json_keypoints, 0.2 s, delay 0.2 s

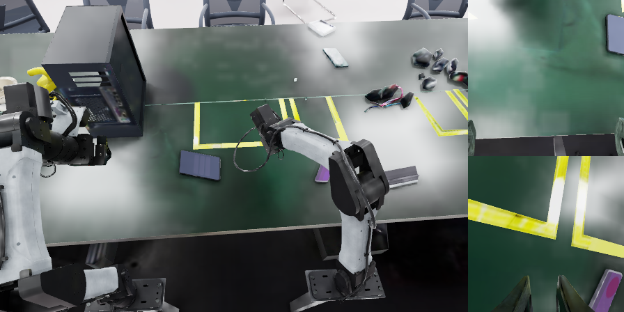R 455 -183 98, 55 -35 -76, 19 -83 52, 21. L 274 357 306, 46 1 -89, 0 -100 -1, 98. Camera -109 17 837, 56 -3 -83, -5 -100 0
{"right": {"points": [388.4, -141.8, 189.0, 451.0, -166.6, 87.6, 458.5, -200.4, 108.6]}, "left": {"points": [219.4, 355.8, 412.6, 274.1, 297.7, 305.3, 274.4, 415.8, 306.6]}}

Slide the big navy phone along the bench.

{"right": {"points": [383.6, -123.8, 200.4, 441.0, -107.9, 95.0, 458.4, -133.7, 105.7]}, "left": {"points": [219.4, 355.7, 412.7, 274.2, 297.7, 305.4, 274.5, 415.9, 306.7]}}
